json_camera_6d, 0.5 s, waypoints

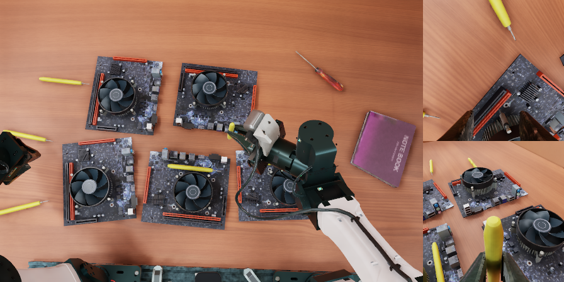R 49 -19 728, -79 -41 45, 54 -82 20, 10. L -403 42 774, 21 4 98, 67 -73 -11, 33. Camera 863, 1 -21 -98
{"right": {"position": [0.049, -0.019, 0.728], "rotation": [-0.287, -0.401, -0.870, 0.535, -0.820, 0.202], "gripper": 0.010}, "left": {"position": [-0.403, 0.042, 0.774], "rotation": [-0.709, -0.681, 0.182, 0.673, -0.731, -0.112], "gripper": 0.033}}

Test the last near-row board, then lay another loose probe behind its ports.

{"right": {"position": [0.048, -0.019, 0.728], "rotation": [-0.286, -0.400, -0.871, 0.534, -0.821, 0.202], "gripper": 0.000}, "left": {"position": [-0.458, 0.111, 0.755], "rotation": [-0.981, -0.089, 0.174, 0.097, -0.995, 0.036], "gripper": 0.034}}
